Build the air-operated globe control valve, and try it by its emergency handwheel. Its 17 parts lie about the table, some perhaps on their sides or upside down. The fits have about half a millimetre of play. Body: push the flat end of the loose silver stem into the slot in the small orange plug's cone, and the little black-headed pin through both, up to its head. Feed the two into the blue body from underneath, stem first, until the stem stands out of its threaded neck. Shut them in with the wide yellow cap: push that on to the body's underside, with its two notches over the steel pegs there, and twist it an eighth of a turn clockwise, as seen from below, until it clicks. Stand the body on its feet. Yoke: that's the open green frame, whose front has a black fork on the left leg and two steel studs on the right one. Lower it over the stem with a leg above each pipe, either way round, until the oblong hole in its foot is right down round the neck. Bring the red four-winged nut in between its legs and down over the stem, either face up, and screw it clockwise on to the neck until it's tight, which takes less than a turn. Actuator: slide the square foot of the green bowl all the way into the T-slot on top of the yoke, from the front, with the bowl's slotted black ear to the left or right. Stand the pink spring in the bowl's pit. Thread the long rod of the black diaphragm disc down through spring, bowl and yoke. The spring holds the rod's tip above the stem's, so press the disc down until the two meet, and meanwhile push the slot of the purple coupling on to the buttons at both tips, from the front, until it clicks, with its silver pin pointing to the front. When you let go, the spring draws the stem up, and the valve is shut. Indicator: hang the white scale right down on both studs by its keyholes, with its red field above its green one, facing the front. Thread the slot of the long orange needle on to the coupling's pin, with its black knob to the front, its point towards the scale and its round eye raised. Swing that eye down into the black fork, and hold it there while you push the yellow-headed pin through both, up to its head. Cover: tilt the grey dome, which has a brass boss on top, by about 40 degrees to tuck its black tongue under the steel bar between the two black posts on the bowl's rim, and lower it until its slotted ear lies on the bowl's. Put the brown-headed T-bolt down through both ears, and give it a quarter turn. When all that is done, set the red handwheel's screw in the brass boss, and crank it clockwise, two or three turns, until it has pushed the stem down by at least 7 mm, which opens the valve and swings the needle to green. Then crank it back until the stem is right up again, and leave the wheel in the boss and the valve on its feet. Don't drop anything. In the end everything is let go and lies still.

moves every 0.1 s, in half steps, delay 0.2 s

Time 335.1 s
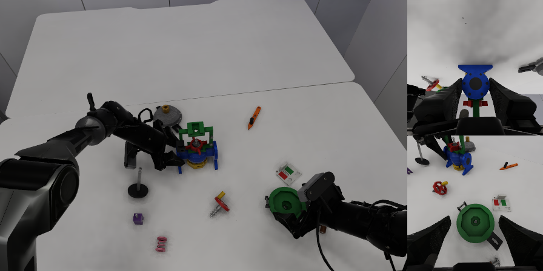C553 R551657322453569554575500566098 L485661357564576509486500599052

R507510495496502496500
R506510497496502496500
R506508499
R506506499
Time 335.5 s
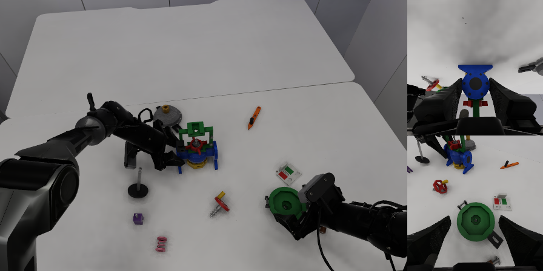C553 R552658322453570554575500566098 L485661357564576509486500599052

R502504498
hold
hold
hold
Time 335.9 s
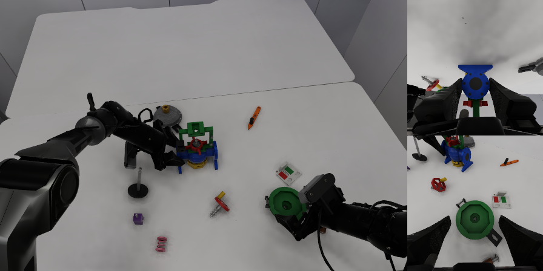C553 R553659321454571553576500565098 L485661357564576509486500599052

hold
R496510504
R493520507
R491522509
R489516513
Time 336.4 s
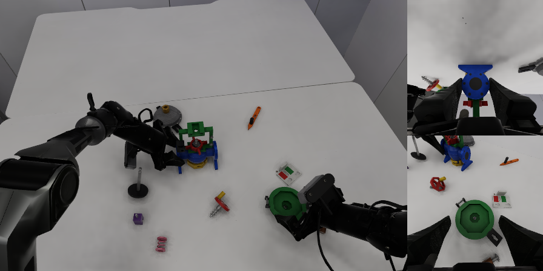C553 R553660321455572553576499565098 L485661357564576509486500599052

R489512513
R488512515
R488510515504498502500
R488508515506498503500
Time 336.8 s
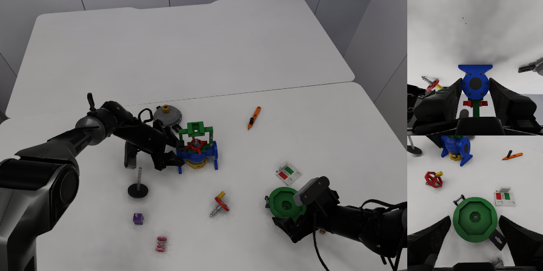C553 R552664322456573552576500565098 L485661357564576509486500599052

R491504513506498505500
R491498513506500505500
R493496511
R495496510
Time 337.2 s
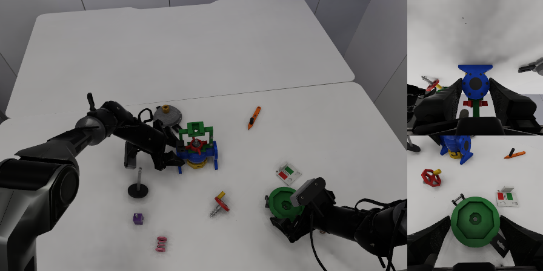C553 R551666323455573552576499566098 L485661357564576509486500599052

R495494508
R493494507
R495496508
R495498506
